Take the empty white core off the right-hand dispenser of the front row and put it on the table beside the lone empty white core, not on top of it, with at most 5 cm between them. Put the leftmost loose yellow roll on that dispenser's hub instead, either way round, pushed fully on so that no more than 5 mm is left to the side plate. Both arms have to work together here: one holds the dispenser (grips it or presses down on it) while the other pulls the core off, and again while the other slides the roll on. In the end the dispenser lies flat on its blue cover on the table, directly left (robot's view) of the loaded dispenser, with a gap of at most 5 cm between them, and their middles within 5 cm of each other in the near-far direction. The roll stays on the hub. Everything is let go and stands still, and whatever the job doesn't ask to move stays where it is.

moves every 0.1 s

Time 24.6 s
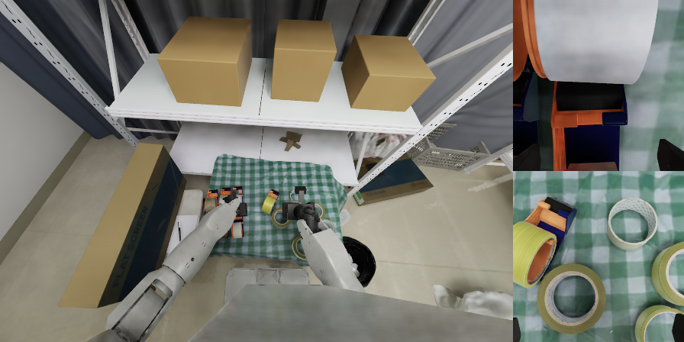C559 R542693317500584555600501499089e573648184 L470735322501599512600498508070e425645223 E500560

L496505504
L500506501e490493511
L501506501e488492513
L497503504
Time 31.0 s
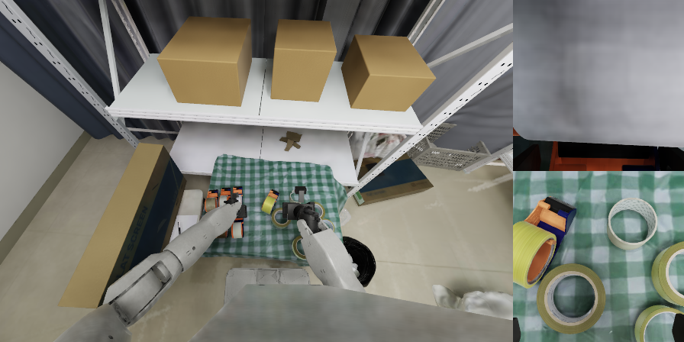C559 R542693317500584555600501499089e573648184 L469748323500599513600499510070e421641234 E500560

L500498500
L500498500
R500498500
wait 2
R499498500 L500498500500500501470
L500498500500500501470
R500498500 L500498500500500500482
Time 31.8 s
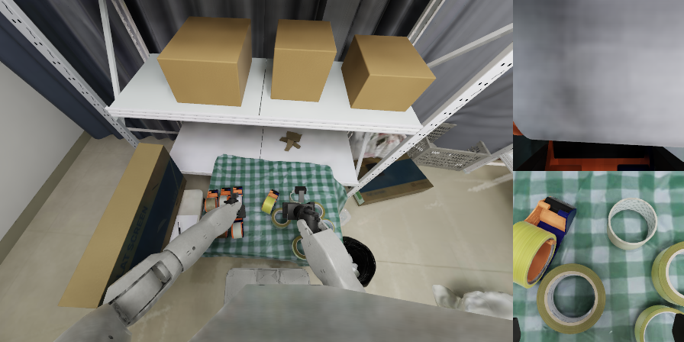C559 R542693317500584555600501499089e573648184 L469748323500599513600499510056e421641234 E500560

L501498500500500500485
L501498500500500500485
L501498500500500500485
R492497496499500508500 L502490498
R485497491498499515500 L503482495
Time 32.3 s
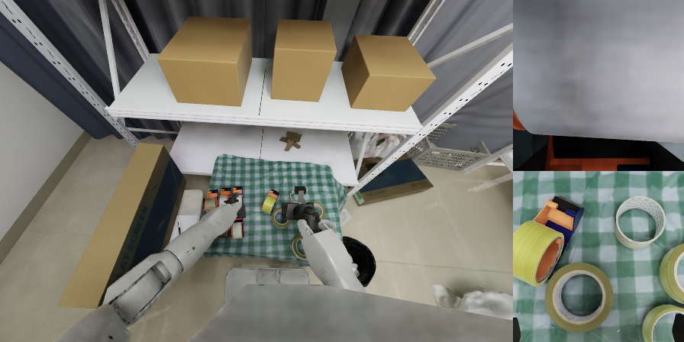C559 R539693317493584554600508500089e574648183 L470746323499599514600500510056e420641233 E500560

R482496488498499519500e513495492 L506476492
R484499486498500519500e519494491 L503474491
R488498489498499516500 L502470492
R491499490498499513500 L504465496e483491497
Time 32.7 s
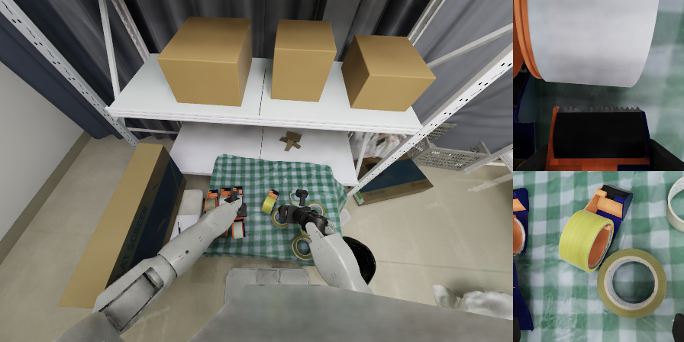C559 R533693312472581552595533500089e579646180 L472735321499599513599499510056e416640230 E500560

R491498492499500512500e518495497 L505464499e483490502
R487497491499500513500e524494498 L504462505501502498490
R490498489498498513500 L504460509502504496490
R494498493499499510500 L504464509501504496490
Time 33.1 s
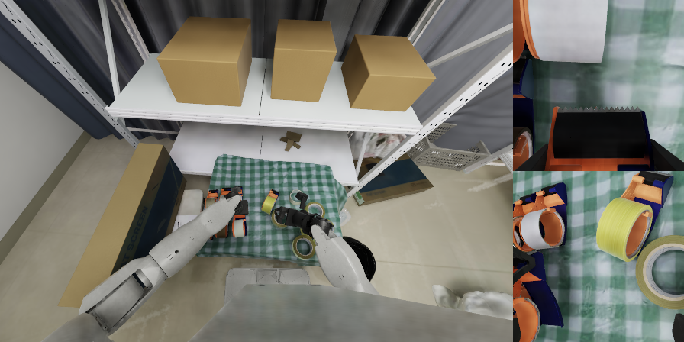C559 R528691309457575550587550501089e585645179 L475722321504599513600495507056e410637231 E500560

R492499492499500512500 L505466510501506494490e475481516
R486499489498499515500e522493499 L509466511502508491490e471475522
R489501489497499512500e527493502 L502468516503507493490
R495502490498499510500 L498466522504507493490
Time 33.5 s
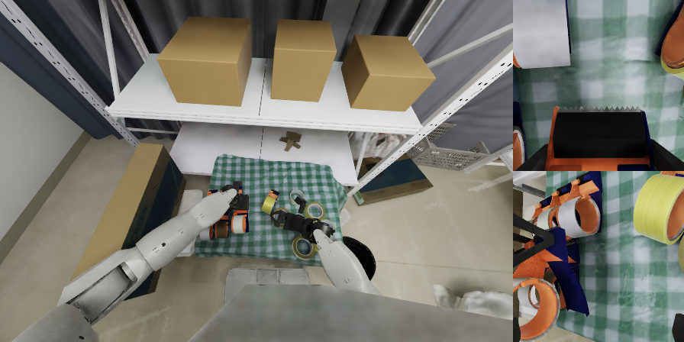C559 R522691305442566548575566500089e591644178 L478711324516598514599484498056e402631237 E500560

R494499495499500512500 L507466517502509489490e477475521
R490497494499500511500e512495501 L509473510502508491490e477474522
R487500489498499513500e514495500 L499482510502504496490
R486500487498498516500 L494489510
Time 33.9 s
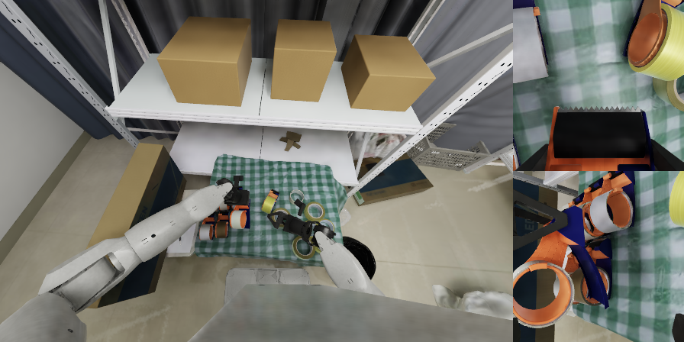C559 R516689303430554547561579500089e594643178 L480704327526596513596475489056e396624242 E500560

R488502491497500516500 L497495505
R485501490497500516500 L500498500e491485514
R481501489498500517500e502498501 Le489482516
R479501490498500516500e501499503 L498494504
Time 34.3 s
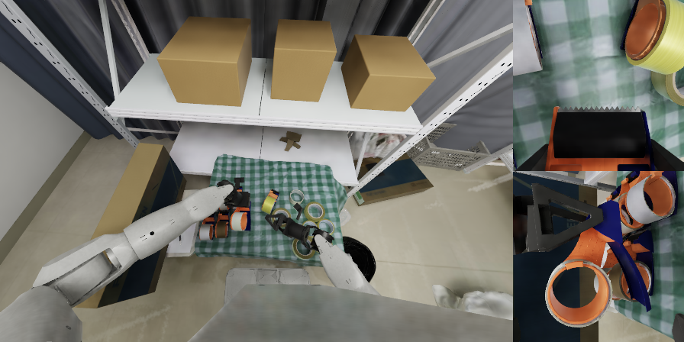C559 R510690299419537546540592498089e594642177 L481705325527595512596474488056e394622245 E500560

R477503491498499513500 L493491512
R479502497498499511500 L499497502
R476502503499500508500 L503504492e493486512
R473501505500500505500 L503502494e492485514
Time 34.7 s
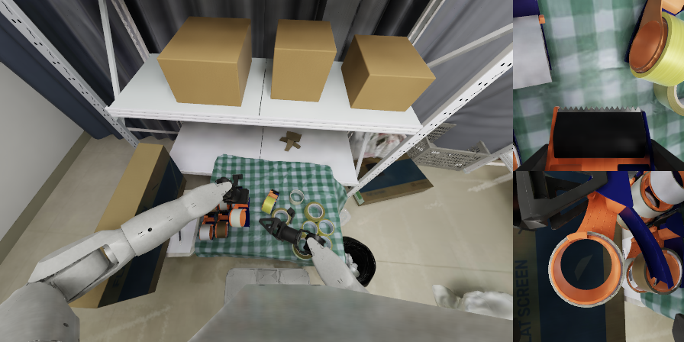C559 R504692297415528544529596496089e592643179 L480704328526595514596475489056e393620247 E500560

R475501503500500504500 L498496501
R482501504 L496491512
R487502504 L499497502
R489501504 L502504492e496489509
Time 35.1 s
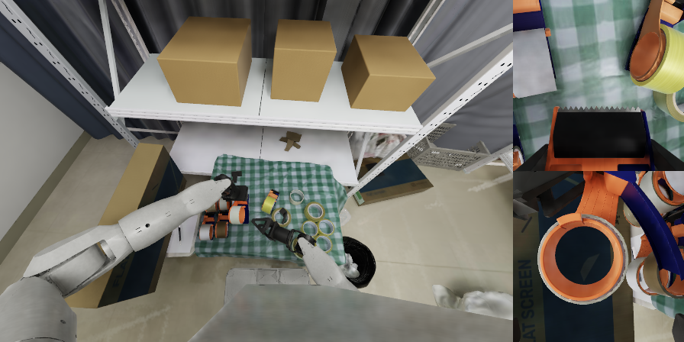C559 R495693298414525544525597496089e587645181 L480703330526595515596475489056e391617250 E500560

R490499504 L502503493e495488510
R490499503
R490499502 L498492510
R491500502 L499496504
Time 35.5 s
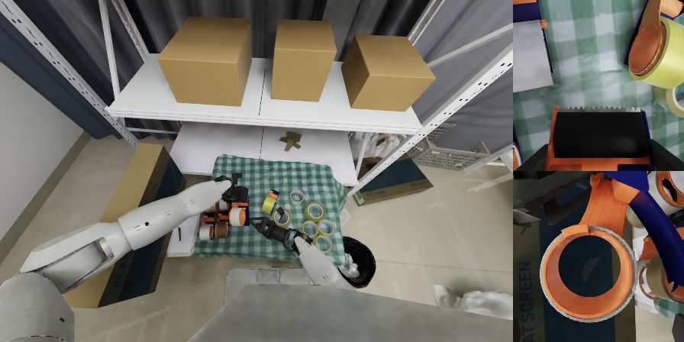C559 R492694299414524544525597496089e584646182 L480702330527595515596475489056e390615252 E500560

R491500502 L500502495
R493500502 L500503494e497491507
R496498501 L500500497e497491507
R498498501 L499495503
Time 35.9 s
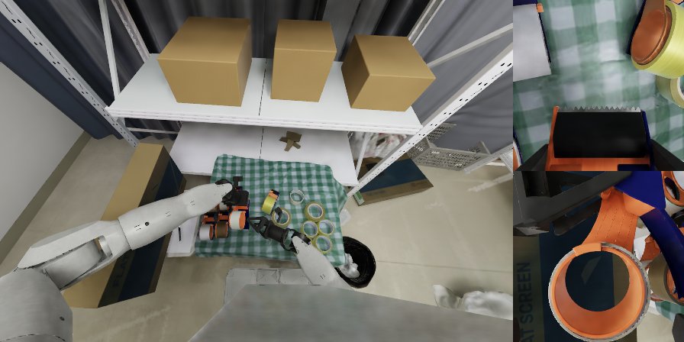C559 R490694299414524544525597496089e583646183 L480705327526596513596475489056e390614253 E500560

R499498501 L499494507
R499498501
R499498501 L501501496
R499498501 L501501496
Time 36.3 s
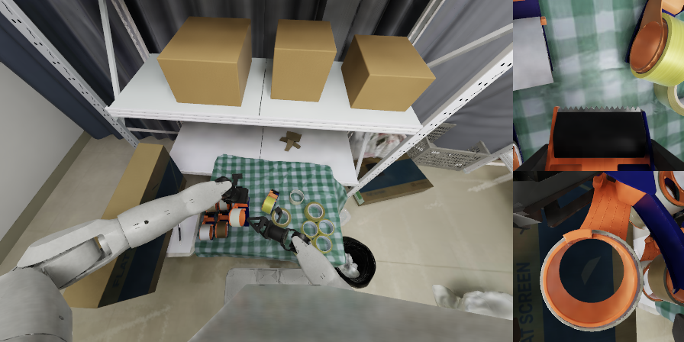C559 R490694299414524544525597496089e583646183 L480704328526596513596475489056e390613253 E500560

R499498500
R499498500 L500498501
L500497501
L500497500
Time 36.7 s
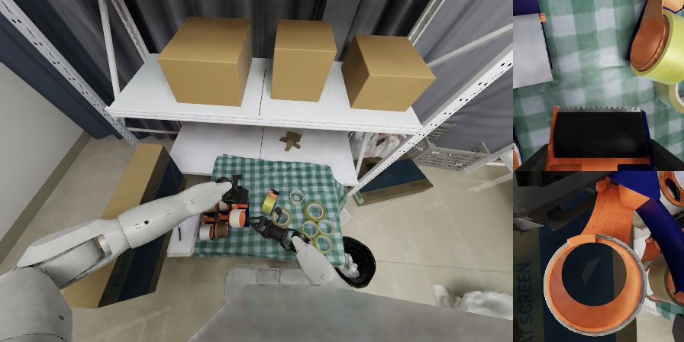C559 R490694300414524544525597496089e583647183 L480704328526596513596475489056e390613253 E500560

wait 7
R500498500
hold
hold
hold
R500498500
hold
hold
R500498500
R495499501
R490500502500502500500
R491500503
R491498502
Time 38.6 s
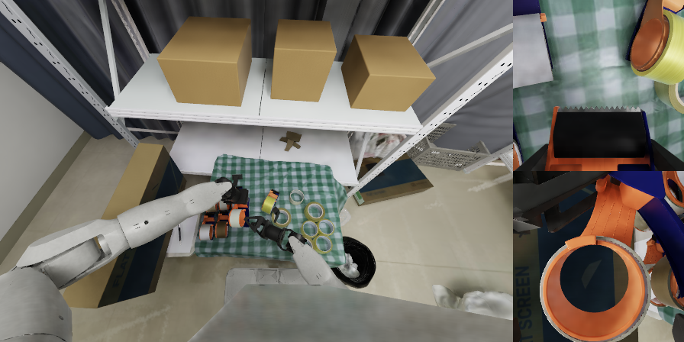C559 R487695300414524545525597496089e580647183 L480704328526596513596475489056e389613253 E500560

R494500502
R495500504
R497499503
R495499502500501500500
